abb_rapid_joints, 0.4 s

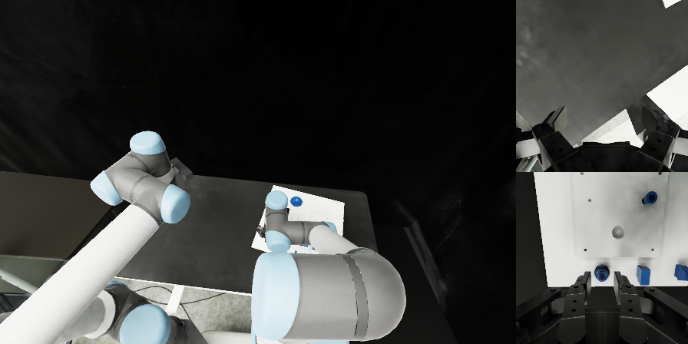R joints -179 -91 138 -137 -90 17, 359 -109 55, 0 -1 -100, -27 -96 1, 27. L joints -204 -117 115 -90 -89 18, 336 247 307, 3 0 -100, -68 -74 -2, 85. Camera -127 -43 964, 70 1 -71, 3 -100 3
T_ROB_R: MoveAbsJ [-178.7,-90.6,137.6,-136.6,-90.2,16.7], vmax, fine, tool0;
T_ROB_R: g_MoveTo 27.4;
T_ROB_L: MoveAbsJ [-204.5,-116.6,115.5,-89.9,-89.2,17.9], vmax, fine, tool0;
T_ROB_L: g_MoveTo 84.9;

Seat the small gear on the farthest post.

T_ROB_R: MoveAbsJ [-178.6,-88.5,138.6,-139.8,-90.2,16.8], vmax, fine, tool0;
T_ROB_R: g_MoveTo 27.5;
